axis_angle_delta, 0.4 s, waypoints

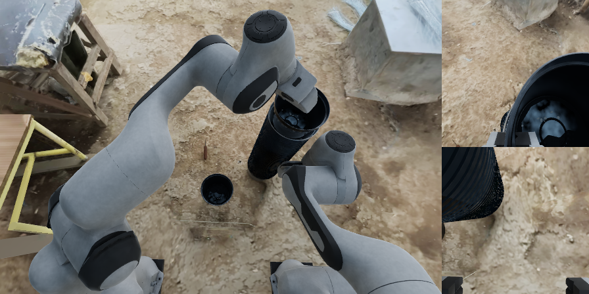R 334 -308 320, 0 0 -100, 0 -100 0, 78. L 487 -185 587, 24 -31 -92, -71 -71 6, 3. Camera 79 -36 1104, 42 2 -91, 2 -100 -2

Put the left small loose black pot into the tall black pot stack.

right gripper: 7.8
left position: 0.3 0.5 -2.6; rotation: -0.98 0.19 0.09 1.3; gripper: 0.0
